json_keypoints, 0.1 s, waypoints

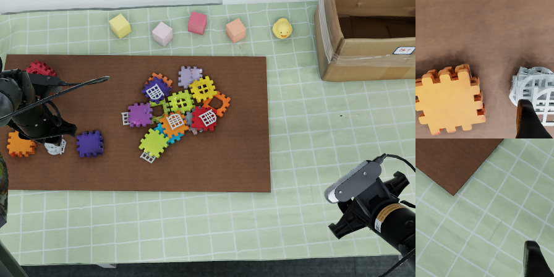R 192 -221 168, 56 20 -80, 57 -80 19, 25. L 338 341 58, -3 0 -100, -19 -98 0, 27. Camera -3 24 971, 34 -1 -94, -2 -100 0
{"right": {"points": [124.5, -245.3, 264.1, 179.1, -203.1, 163.4, 204.5, -238.8, 172.1]}, "left": {"points": [340.8, 341.2, 177.6, 333.2, 318.5, 57.7, 341.8, 364.4, 57.5]}}

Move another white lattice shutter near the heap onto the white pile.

{"right": {"points": [146.8, -208.2, 265.6, 192.9, -179.1, 158.2, 209.0, -192.9, 163.6]}, "left": {"points": [338.8, 342.9, 163.7, 332.0, 325.0, 43.9, 338.6, 360.1, 43.6]}}
